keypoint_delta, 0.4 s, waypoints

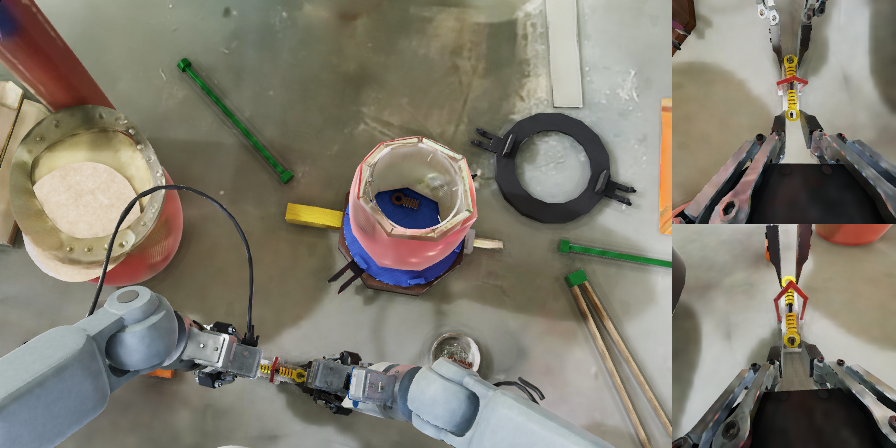R -53 1234 47, -66 74 13, 19 0 98, 26. L -134 1199 63, 36 93 -9, -22 -1 -98, 19. Camera 1247, 0 97 23, 100 0 0

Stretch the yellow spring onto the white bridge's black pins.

R500500500505500525495500475 L495503501507498518499498481
